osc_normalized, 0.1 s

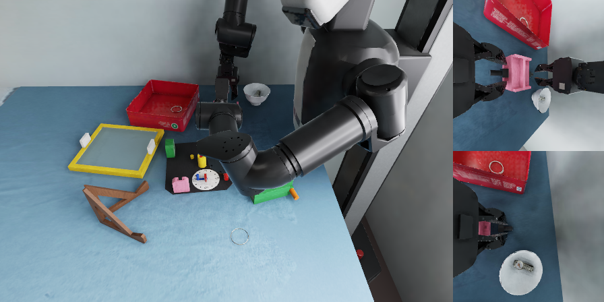R 295 -353 52, -3 -31 -95, -100 9 0, 23. L 313 -209 43, -7 -79 -61, -100 9 0, 48. Camera 315 703 724, -1 -73 -68, -100 1 0

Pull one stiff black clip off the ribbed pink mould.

[-0.005, 0.001, -0.007, 0.000, 0.000, 0.000, 0.49, 0.000, 0.000, 0.000, 0.000, 0.000, 0.000, 0.94]
